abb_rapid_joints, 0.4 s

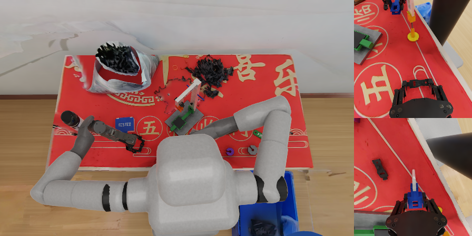R joints 79 25 -116 -117 -47 -42 55, 194 -48 42, -7 2 -100, -84 54 7, 32. L joints -17 69 49 -94 -18 -18 -70, 244 226 39, -24 -68 -70, -94 35 -2, 51. Camera 0 44 1200, 32 -1 -95, -5 -100 0
T_ROB_R: MoveAbsJ [78.9,24.6,-116.2,-117.5,-46.8,-41.8,54.8], vmax, fine, tool0;
T_ROB_R: g_MoveTo 31.9;
T_ROB_L: MoveAbsJ [-17.4,69.3,48.6,-94.5,-17.9,-18.3,-70.1], vmax, fine, tool0;
T_ROB_L: g_MoveTo 50.8;

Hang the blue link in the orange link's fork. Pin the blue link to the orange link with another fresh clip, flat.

T_ROB_R: MoveAbsJ [77.4,38.1,-110.2,-112.7,-39.6,-41.4,39.7], vmax, fine, tool0;
T_ROB_R: g_MoveTo 0.0;
T_ROB_L: MoveAbsJ [-29.6,66.0,54.7,-105.1,3.6,-14.4,-71.3], vmax, fine, tool0;
T_ROB_L: g_MoveTo 9.3;
